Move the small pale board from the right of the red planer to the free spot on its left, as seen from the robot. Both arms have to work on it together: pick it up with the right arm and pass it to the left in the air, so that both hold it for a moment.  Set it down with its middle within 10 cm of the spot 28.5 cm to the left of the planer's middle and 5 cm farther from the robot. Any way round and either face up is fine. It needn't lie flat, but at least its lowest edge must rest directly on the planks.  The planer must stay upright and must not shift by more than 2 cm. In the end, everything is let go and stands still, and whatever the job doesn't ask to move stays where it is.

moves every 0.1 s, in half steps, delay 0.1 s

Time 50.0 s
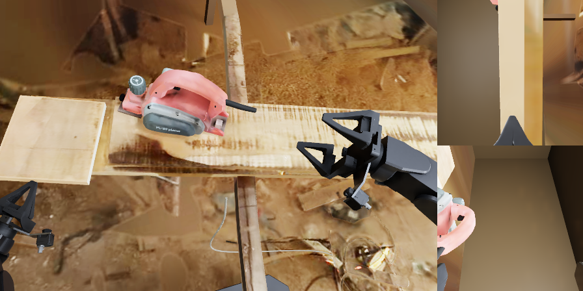C561 R556607324405495532504400498099e669618271 L422668318530501595500600499000e440632213

L495488546
L496488543
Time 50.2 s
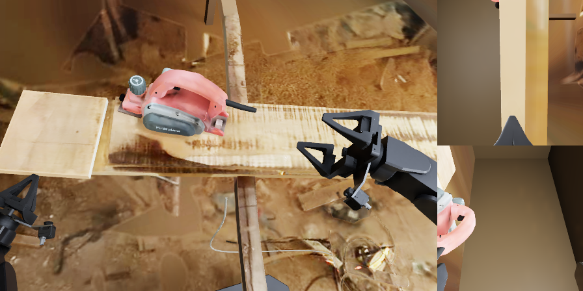C561 R556607324405495532504400498099e669618271 L422668322530501595499600499000e440632217

L494490540
L496492499502498501540
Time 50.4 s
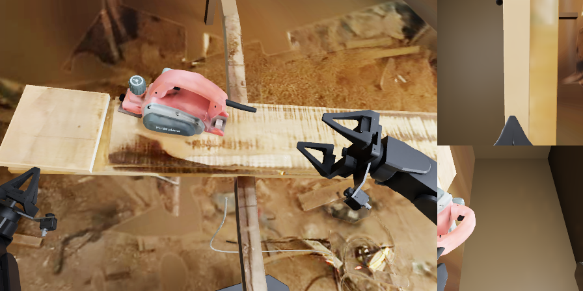C561 R556607324405495532504400498099e669618271 L422667326530501595500600499000e441632220

L497492462502498501540
L501494419502502501540
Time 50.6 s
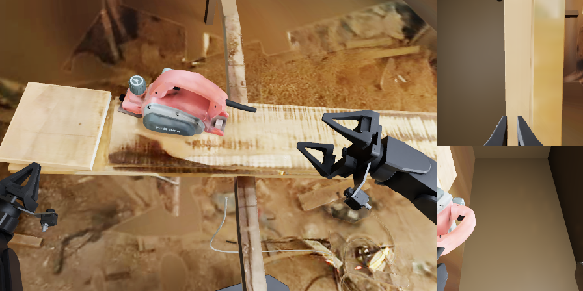C561 R556607324405495532504400498099e669618271 L423666325529499596500600501028e441632218

L500502394498502501527
L496504409498500501514
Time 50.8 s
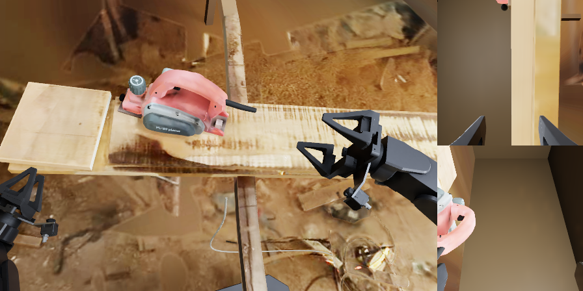C561 R556607324405495532504400498099e669618271 L424671314530502595501600497049e440632209

L496474449505500504505
L495458490510500503500
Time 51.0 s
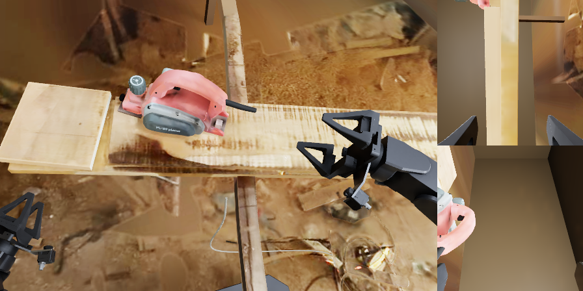C561 R556607324405495532504400498099e669618271 L424672308529504595501600495054e440632203

L495464496508502502500
L490478497
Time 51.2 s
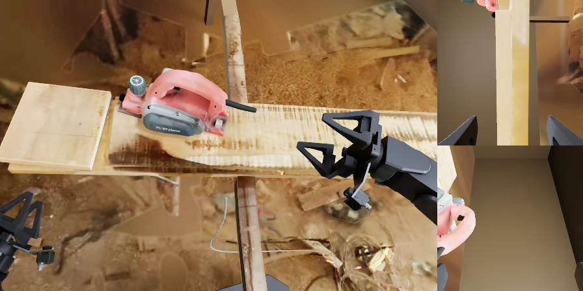C561 R556607324405495532504400498099e669618271 L424670308530503595501600497054e440632203

L489478497
L490478497506498502500
L489478497506498502500
L490478497
L490478499
L490478499
L490478499
L490478499
L490478499
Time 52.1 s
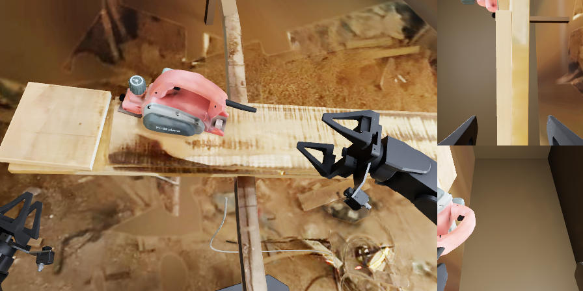C561 R556607324405495532504400498099e669618271 L424670308530502595501600497054e440632202

L492482498
L494490498
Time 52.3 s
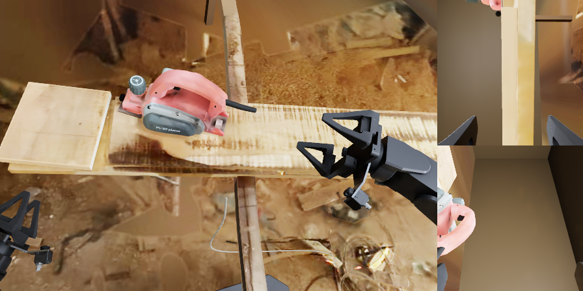C561 R556607324405495532504400498099e669618271 L423668308530501596500600499054e440631202

L498496499
hold
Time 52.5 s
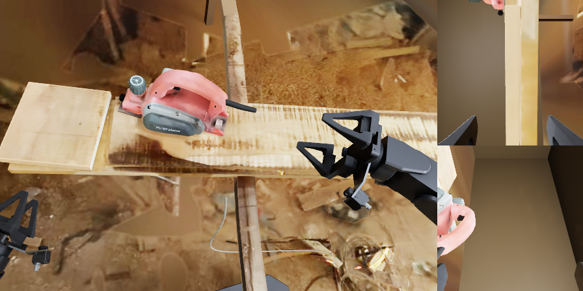C561 R556607324405495532504400498099e669618271 L423668308530501595500600499054e440631202

hold
hold
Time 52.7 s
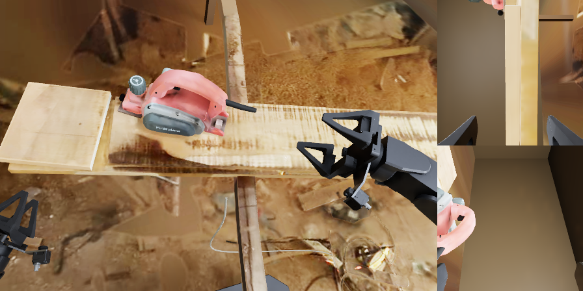C561 R556607324405495532504400498099e669618271 L423668308530501595500600499054e440631202

hold
hold
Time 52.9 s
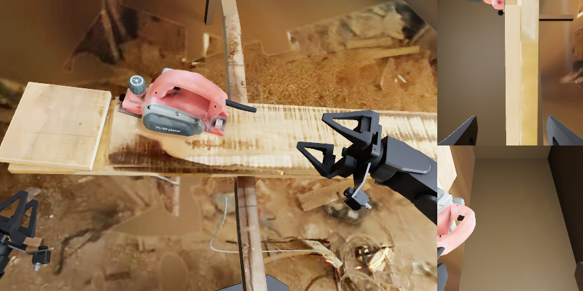C561 R556607324405495532504400498099e669618271 L423668308530501596500600499054e440631202

hold
hold
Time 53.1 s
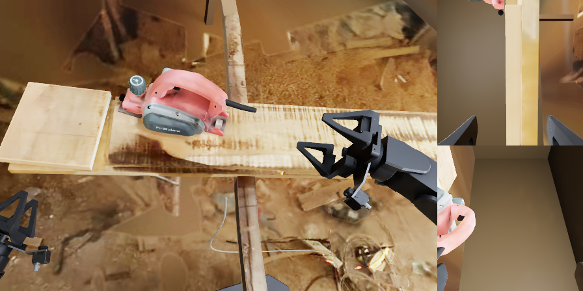C561 R556607324405495532504400498099e669618271 L423668308530501596500600499054e440631202

hold
hold
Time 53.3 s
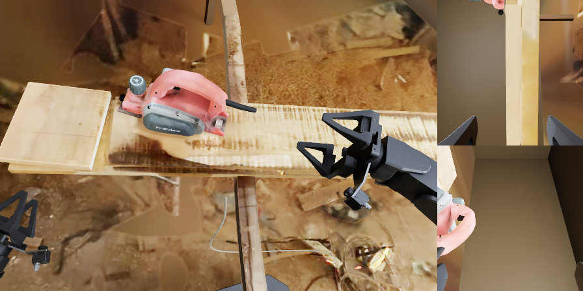C561 R556607324405495532504400498099e669618271 L423668308529501596500600499054e440631202

hold
hold
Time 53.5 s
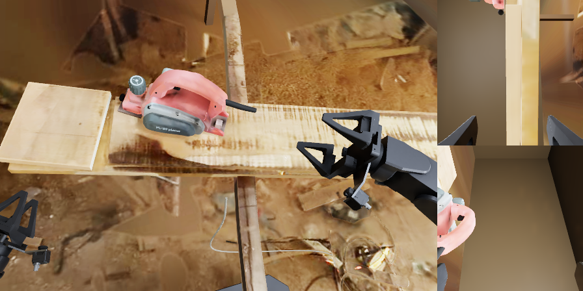C561 R556607324405495532504400498099e669618271 L423668308529501596500600499054e440631202

hold
hold
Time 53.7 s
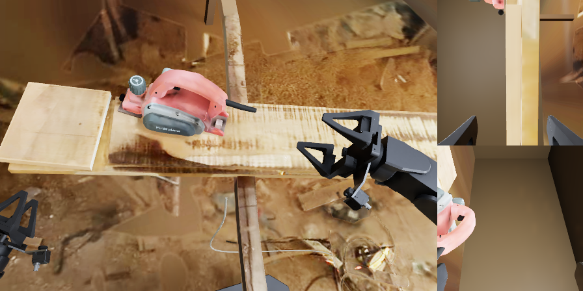C561 R556607324405495532504400498099e669618271 L423668308529501596500600499054e440631202

done
